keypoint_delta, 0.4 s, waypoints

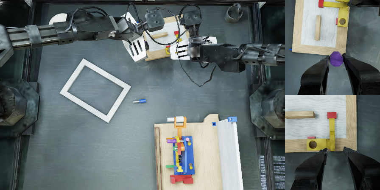R 150 805 340, -11 87 47, 98 0 21, 27. L 6 767 334, 44 88 16, 35 0 -94, 22. Camera 857, 0 98 20, 100 0 0

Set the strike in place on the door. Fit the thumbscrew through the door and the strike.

R501472496492498499501500501 L500500500498500506502500494
